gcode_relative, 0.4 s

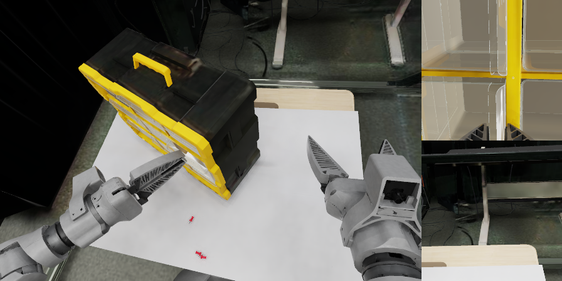R 514 -226 192, 90 1 -43, 0 -100 -2, 119. L 453 102 196, 73 -67 -13, 10 -9 99, 13. Base. Camera 258 -96 640, 47 26 -85, 17 -96 -20

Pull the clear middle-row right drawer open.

T2 G91 G1 X-3.0 Y2.2 Z-0.7 A0.1 B-0.2 C0.1 S5.4
